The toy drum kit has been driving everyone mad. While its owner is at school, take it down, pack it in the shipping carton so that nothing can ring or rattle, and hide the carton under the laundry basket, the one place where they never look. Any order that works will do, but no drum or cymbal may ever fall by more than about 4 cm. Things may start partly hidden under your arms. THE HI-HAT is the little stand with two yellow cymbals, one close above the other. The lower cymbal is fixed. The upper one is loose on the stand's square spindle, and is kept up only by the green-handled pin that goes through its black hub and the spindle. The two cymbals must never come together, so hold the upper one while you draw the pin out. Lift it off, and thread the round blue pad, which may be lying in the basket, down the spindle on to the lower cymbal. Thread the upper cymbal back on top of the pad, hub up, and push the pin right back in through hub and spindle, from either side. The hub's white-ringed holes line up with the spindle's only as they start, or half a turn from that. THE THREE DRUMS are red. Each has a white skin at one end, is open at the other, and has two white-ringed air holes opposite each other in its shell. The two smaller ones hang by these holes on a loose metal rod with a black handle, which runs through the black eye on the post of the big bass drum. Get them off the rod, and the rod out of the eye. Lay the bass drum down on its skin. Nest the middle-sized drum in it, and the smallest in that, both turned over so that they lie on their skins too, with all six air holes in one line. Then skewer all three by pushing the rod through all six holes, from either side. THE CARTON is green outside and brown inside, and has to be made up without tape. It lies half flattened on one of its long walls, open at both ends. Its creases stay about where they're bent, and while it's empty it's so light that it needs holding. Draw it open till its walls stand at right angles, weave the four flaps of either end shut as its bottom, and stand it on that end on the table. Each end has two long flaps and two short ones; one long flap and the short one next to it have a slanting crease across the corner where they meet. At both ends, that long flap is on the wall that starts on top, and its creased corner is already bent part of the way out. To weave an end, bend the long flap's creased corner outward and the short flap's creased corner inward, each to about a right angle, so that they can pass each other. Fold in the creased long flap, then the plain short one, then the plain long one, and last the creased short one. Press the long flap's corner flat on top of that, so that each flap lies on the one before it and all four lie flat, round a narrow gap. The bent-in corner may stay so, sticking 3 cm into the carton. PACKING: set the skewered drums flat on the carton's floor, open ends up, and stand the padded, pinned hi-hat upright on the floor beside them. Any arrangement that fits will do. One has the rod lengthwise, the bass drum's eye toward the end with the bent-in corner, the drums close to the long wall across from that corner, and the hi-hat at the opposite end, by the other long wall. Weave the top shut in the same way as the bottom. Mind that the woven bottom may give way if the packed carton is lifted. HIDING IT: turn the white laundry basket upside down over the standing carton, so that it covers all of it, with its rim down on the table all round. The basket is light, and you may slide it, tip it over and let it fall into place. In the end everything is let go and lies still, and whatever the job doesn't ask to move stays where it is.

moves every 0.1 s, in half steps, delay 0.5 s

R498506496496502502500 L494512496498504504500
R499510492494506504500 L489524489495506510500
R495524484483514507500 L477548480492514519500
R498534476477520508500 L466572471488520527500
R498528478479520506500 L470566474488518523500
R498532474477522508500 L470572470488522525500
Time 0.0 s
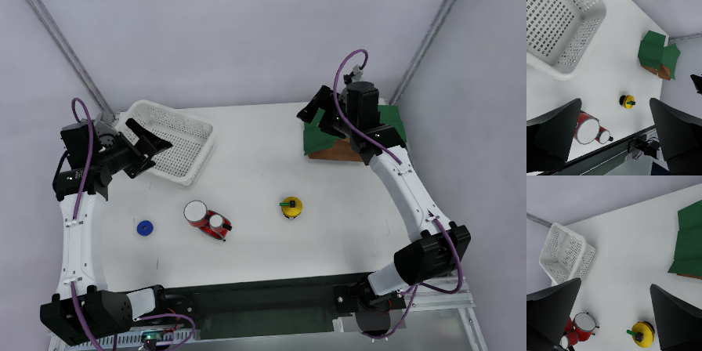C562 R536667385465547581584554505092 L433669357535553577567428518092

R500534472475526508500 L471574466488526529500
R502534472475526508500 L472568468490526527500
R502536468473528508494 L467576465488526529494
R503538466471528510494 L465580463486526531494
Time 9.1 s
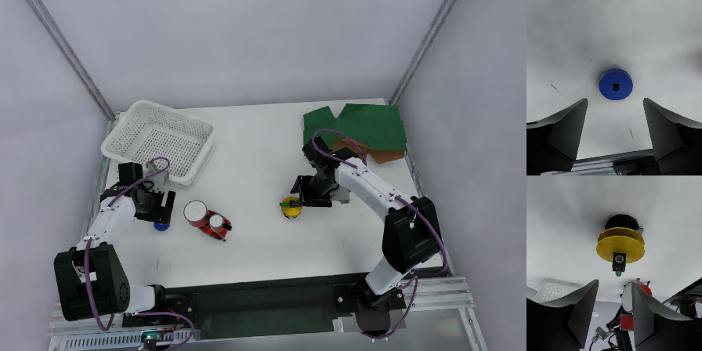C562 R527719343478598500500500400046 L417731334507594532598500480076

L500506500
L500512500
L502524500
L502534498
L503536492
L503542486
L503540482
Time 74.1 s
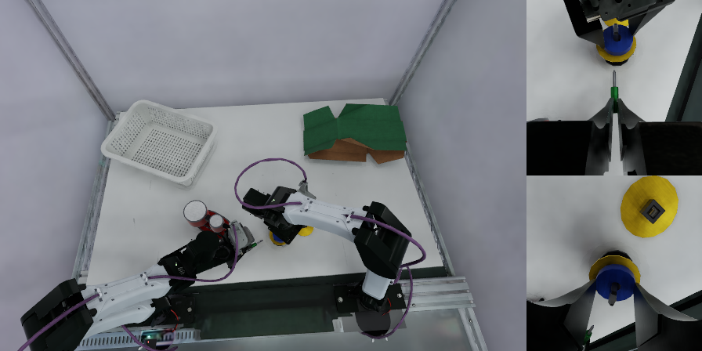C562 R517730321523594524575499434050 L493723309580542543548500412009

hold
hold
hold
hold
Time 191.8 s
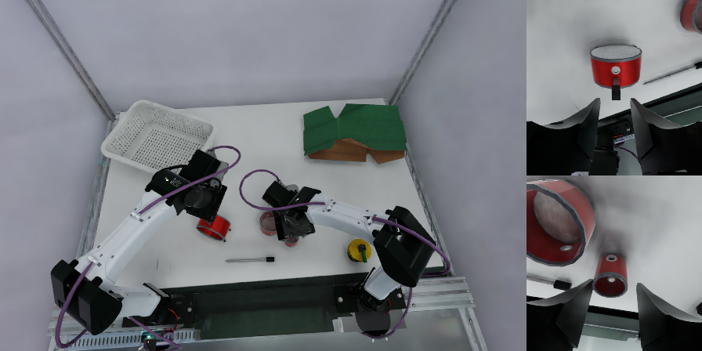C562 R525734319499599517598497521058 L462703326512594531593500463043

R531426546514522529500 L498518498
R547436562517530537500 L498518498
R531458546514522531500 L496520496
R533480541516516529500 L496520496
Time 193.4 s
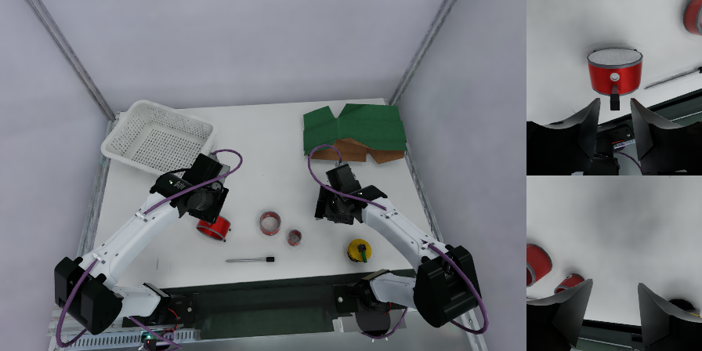C562 R553727333490593536597517485060 L462707327513594532593500463043

R543464588553508518494 L498512498
R542462585551506518495 L498510498
R549460588553508516500 L498504500
R551458592553508516500
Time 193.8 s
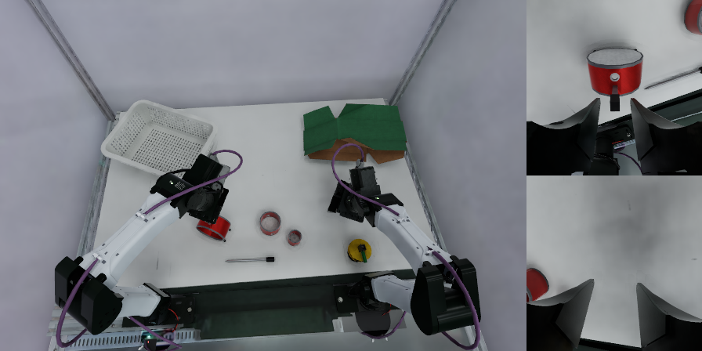C562 R563729339489587547593525475058 L462707327513594531593500463043

R548462586549506514500
R552462586549508512494
R555458588553508512494
R552456584551508512500
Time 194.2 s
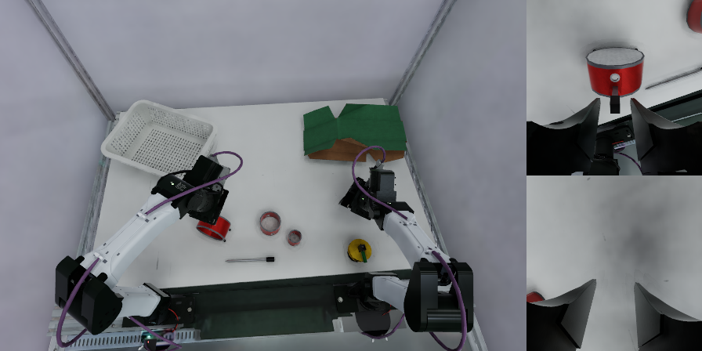C562 R573731346490580559588535468052 L462709326512594531593500463043

R558454587553510512500
R559450589555512512500
R556446585553510510500
R562444585556512508500
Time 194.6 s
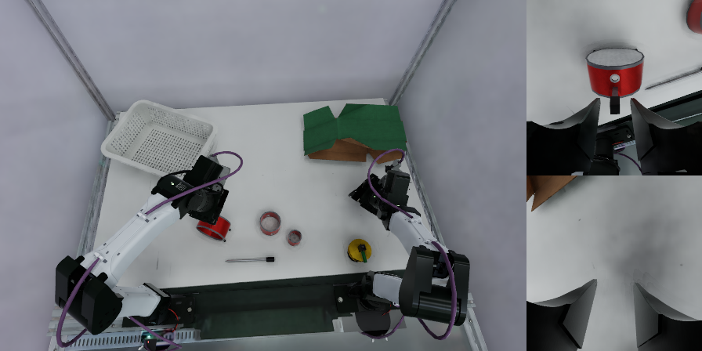C562 R582732353493571570582544464048 L462709326512594531593500463043

R564440583558512508500
R562440579556512506500
R557438573552510504500
R549438566546508502500
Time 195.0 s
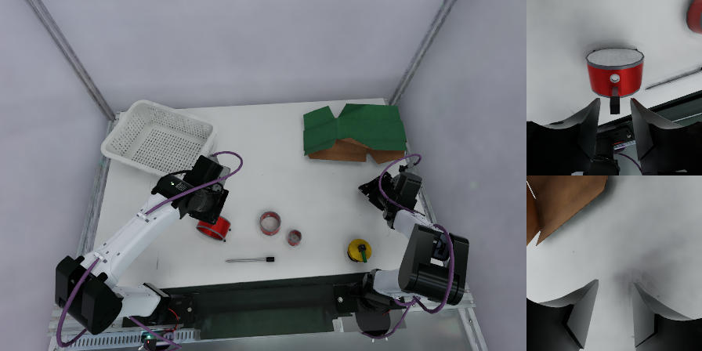C562 R592734361497562579575553461046 L462709326512594531593500463043

R544440560542506501500
R542442555538504499500
R536442549534504499500
R529444542530500496500
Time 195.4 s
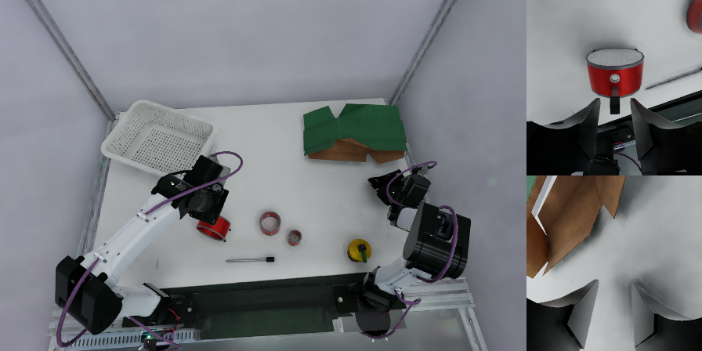C562 R602735369503550587567563461046 L462709326512594531593500463043

R525444538529500494500
R527446538529500494500
R529446540529500494500
R531446540529502494500
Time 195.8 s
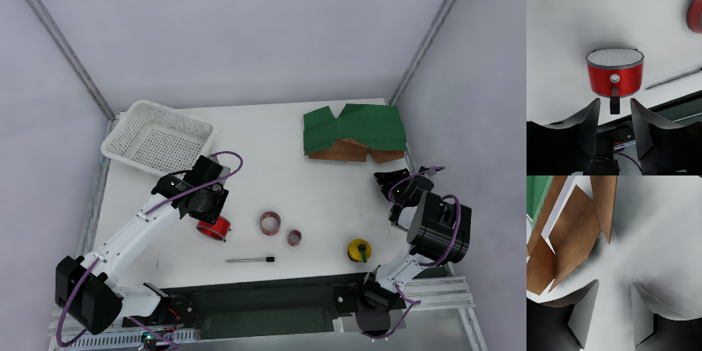C562 R607735373507541591562570464045 L462709326512594531593500463043

R527446536527500494500
R522446532525498492500
R518446529523498492500
R516448527521496492500
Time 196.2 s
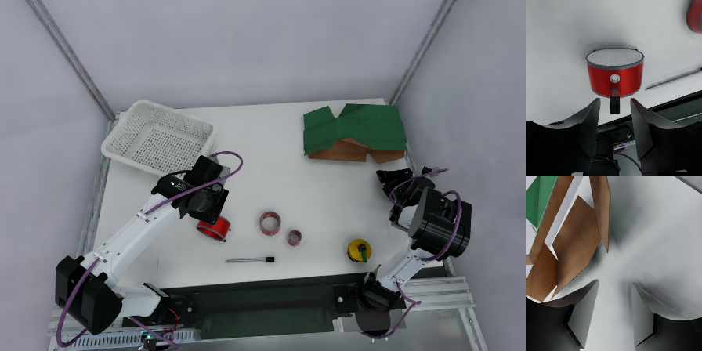C562 R609735375509538592560572465045 L462709326512594531593500463043

R516448527521496492500
R516448527521496490500
R514448527521496490500
R514448527521496490500
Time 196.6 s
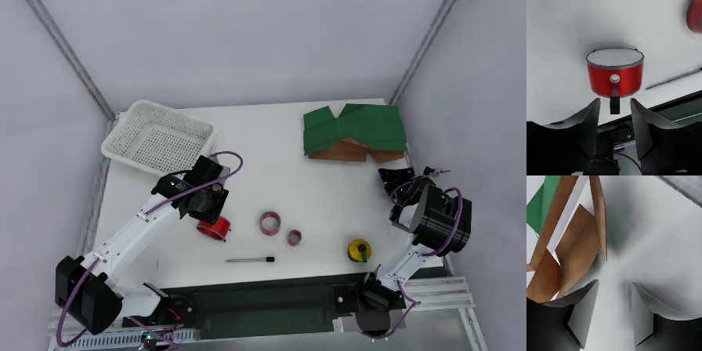C562 R611735377510535593558574466045 L462709326512594531593500463043

R514448527521496490500
R514448527521496490500
R514448527521496490500
R514450525519496491500
R509460517517498493500
R501474508510496495500
R496484504506496496500
R496488502504496498500
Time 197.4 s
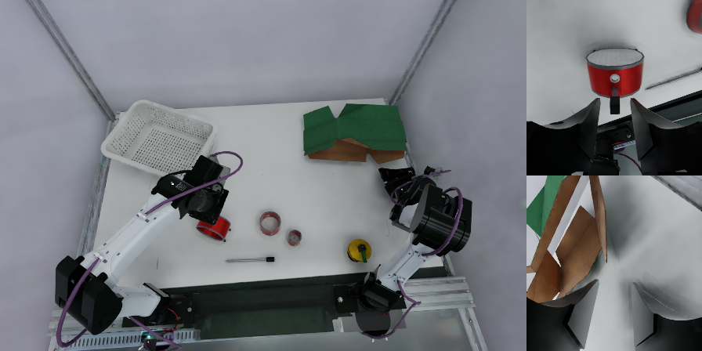C562 R611734377510534593558574467045 L462709326512594531593500463043

R496488502
R496488502
R496488502
R496488502
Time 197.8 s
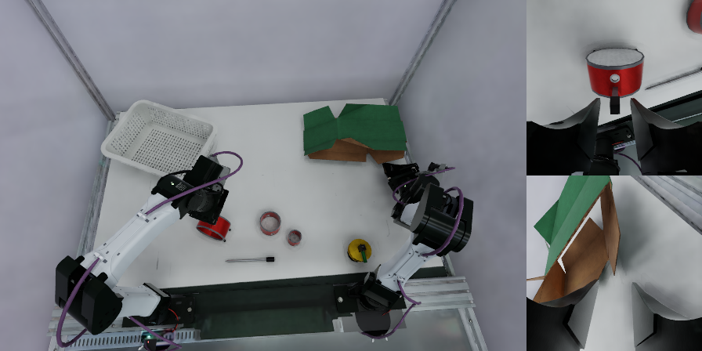C562 R614730380512528595560574471045 L462709326512594531593500463043

R496490502
R498490502
R500490502
R500492502
R500492502
R500492502
R500492502 L500500498500500500460
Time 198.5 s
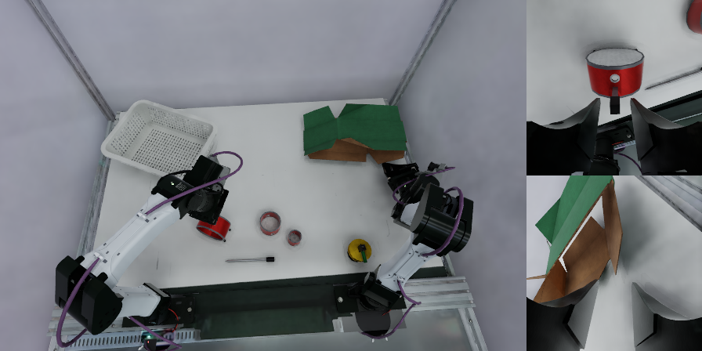C562 R613729380510528595560575472045 L462709326512594531593500463043

R500492502 L500500498500500500460
R500492500 L500500500500500500472
R500494500 L500500500500500500490
R500494500 L500500500500500500489
R500494500 L500500500500500500489
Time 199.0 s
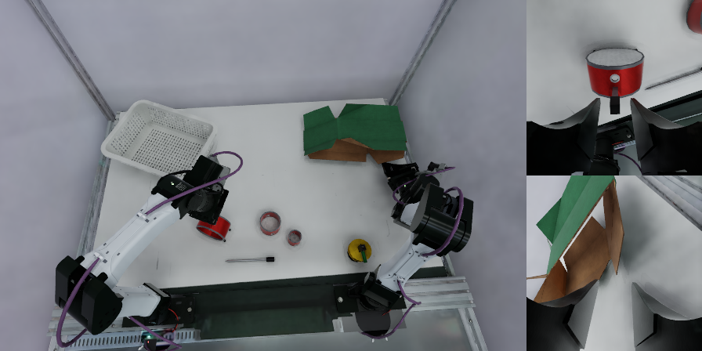C562 R613729380510528596560575472045 L462709326512594531593500463036

R500494500
R500494500
R500494500
R500494500
R500494500
R500496500
R500496500
R500496500
R500496500
R500496500
R500496500
R500496500
R500496500
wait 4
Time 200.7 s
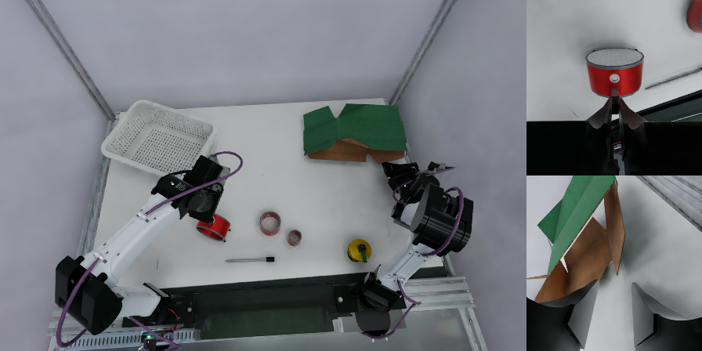C562 R613729380510527596561575473045 L462709326512594531593500463012

L500494500
L500488500
L496480500500492500490
L490472499500486500490
L482470499502470498490
L478470504504458498490
L471472508506446496490
L467474512508440497490
L465474511508436497490
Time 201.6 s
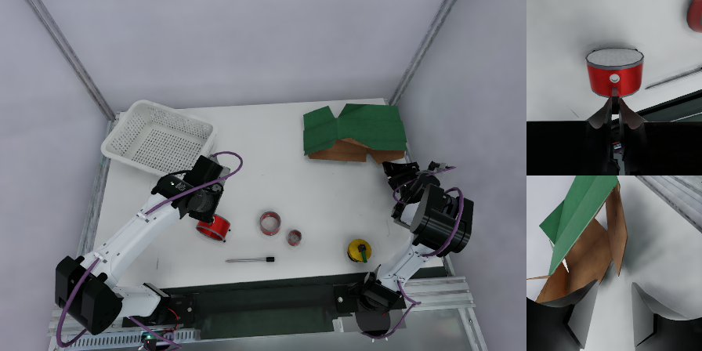C562 R613728380510526596561575473045 L462709326512595530593500463012

L465478509508434499490
L463480507508434499490
L461482507508434499490
L459482507508434499490
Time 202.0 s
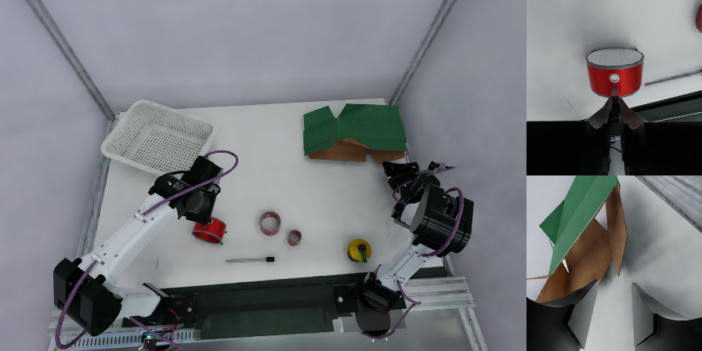C562 R613728380510526596561575473045 L459708324506595529597500478012

L460484505508432501490
L460488503506432500490
L460488503506434500490
L458488503506434500490
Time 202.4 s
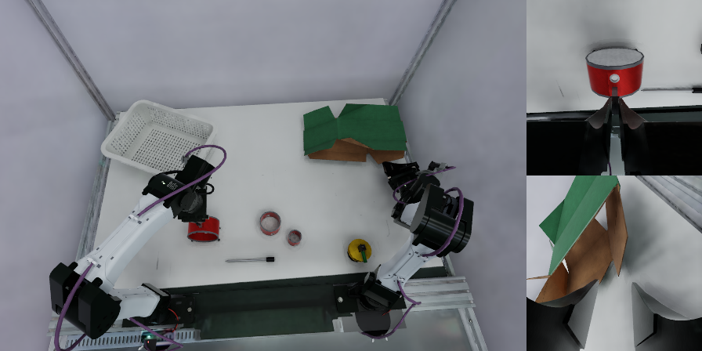C562 R613728380510526596561574473045 L454707324498595530600501505012

L456488503506434502490
L456486501506434502490
L456486501506434504490
L456486501506434504490
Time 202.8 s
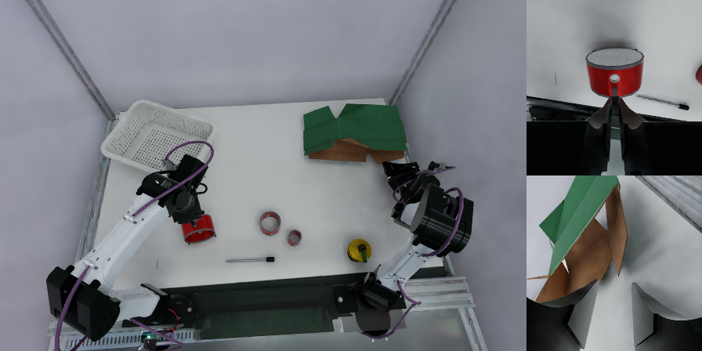C562 R613728380510526596561574473045 L450707324489595529594500533012

L458484501506434504490
L458484503506434504490
L456484503506434504490
L456484505506434504490
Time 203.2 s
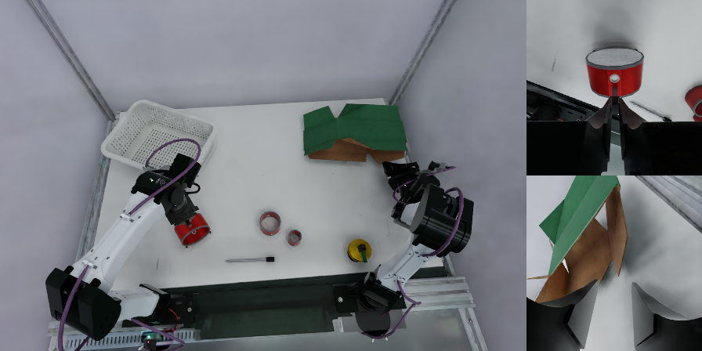C562 R613728380510526596561574473045 L444707323482595524581501558012

L456486503504434506490
L456488503502436506490
L458488503502436506490
L456492501500436502490
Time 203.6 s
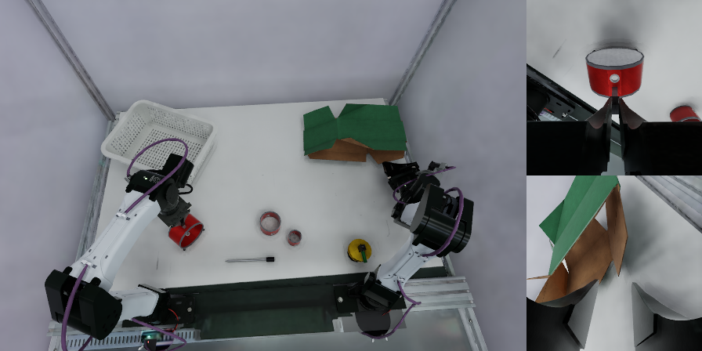C562 R613728380510526596561574473045 L439707322475595518561501579012

L456490501500438500490
L454494500499442492490
L458496501499446482490
L464498501500448474490
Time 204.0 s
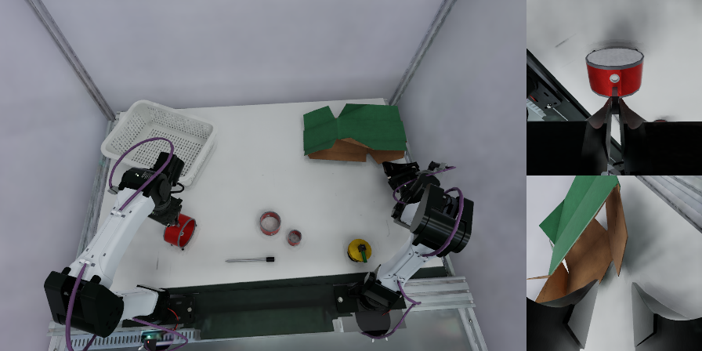C562 R613728380510526596561574473045 L434706322472595511536500593012

L470500502500452468490
L474504498503454464490
L478506496505456462490
L481510489509458463490
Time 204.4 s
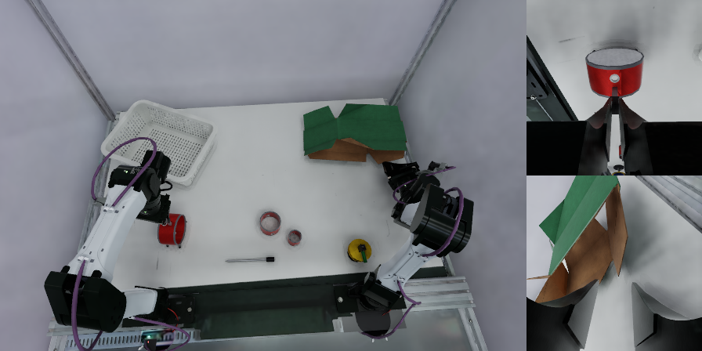C562 R613728380510526596561574473045 L427706323471596503508499600012

L485512483511460463490
L487510481513462463490
L489506485515466467490
L496506494512476473490
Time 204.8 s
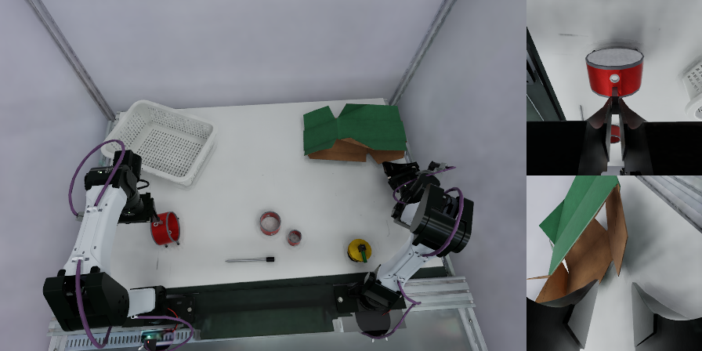C562 R613728380510526596561574473045 L420707322484599498482499598012

L500506496510486479490
L502502498509492485490
L498504496507494486490
L496504494505494488490
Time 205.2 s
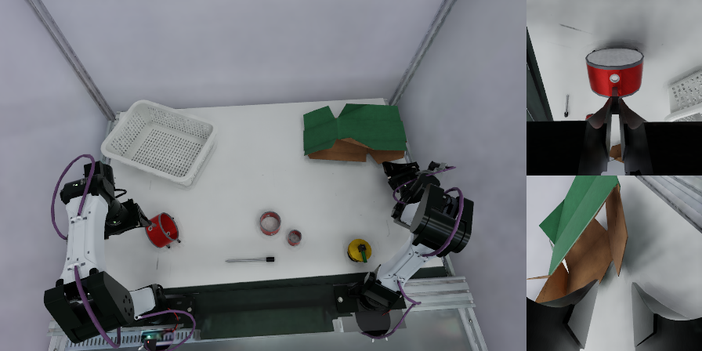C562 R613728380510526596561574473045 L415709319500600500459500591012

L500504496503496490490
L498504494502498494490
L497506492
L497506492
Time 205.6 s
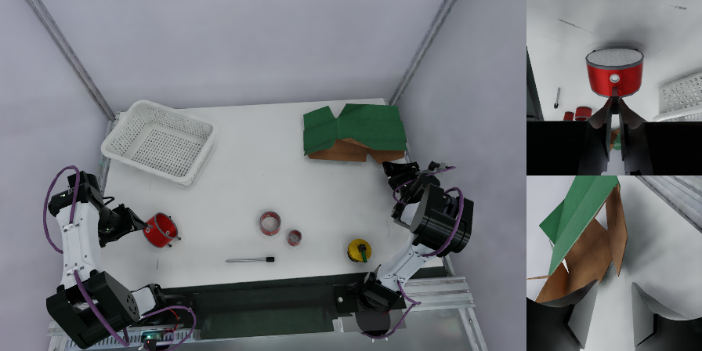C562 R613728380510526596561574473045 L412710318507600504450500587012

L498506494
L502504496
L502504496
L502504496
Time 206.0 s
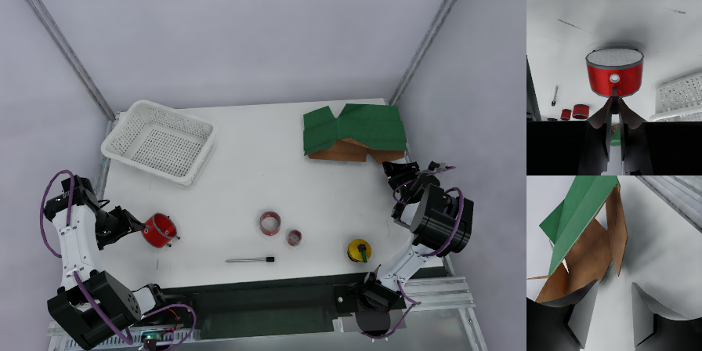C562 R613728380510526596561574473045 L411710317509599506448500585012

L502504496
L502504496
L502504496
L502504496
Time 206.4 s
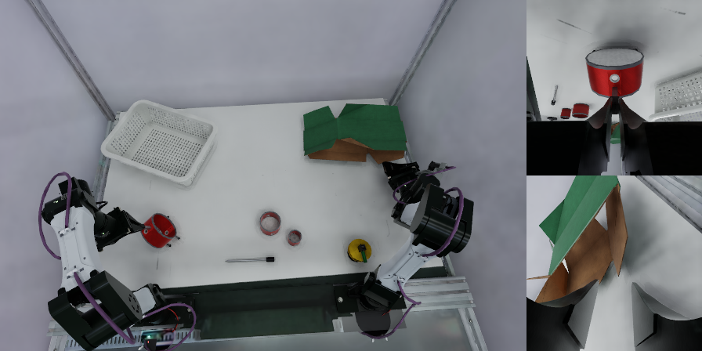C562 R613728380510526596561574473045 L411710317511599507448500585012

L502504496
L502504498
L502504498
L502504498
L502504498
L502504498
L502504498
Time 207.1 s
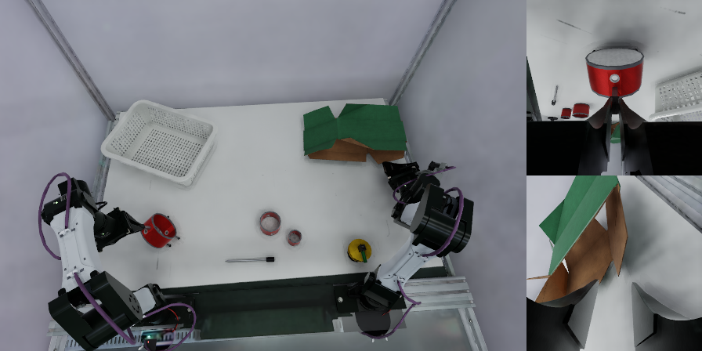C562 R613728380510526596561574473045 L411710316511599507448499585012

L500504498
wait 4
L494506494496500500508
L489508491
L475516484496500504500
L464522477493502508500
L454530470491502509500
L450536468491504511500
L448544468491504513500
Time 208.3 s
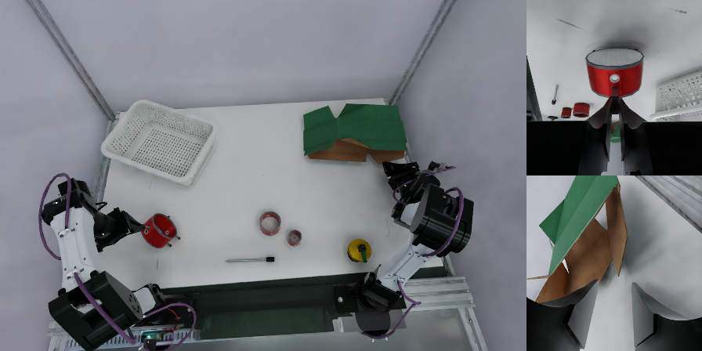C562 R613728380510526596561574473045 L411711316512599508448500585012

L448548470491506513500
L452548474491506513500
L450544478493506515500
L453546482493506515500
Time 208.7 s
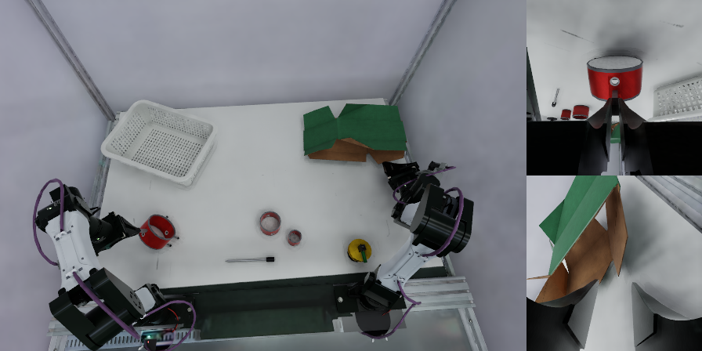C562 R613728380510526596561574473045 L407713314511599507446500584012

L457542485495504516500
L465530489497504514500
L468526494497504512500
L470522496497502512500
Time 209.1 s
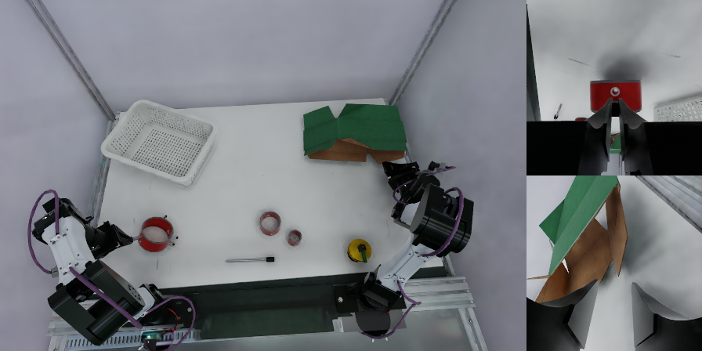C562 R613728380510526596561574473045 L401720309508600504446501584012

L472522494495502512500
L476516494495502510500
L478510496497502510500
L480510496497500508500
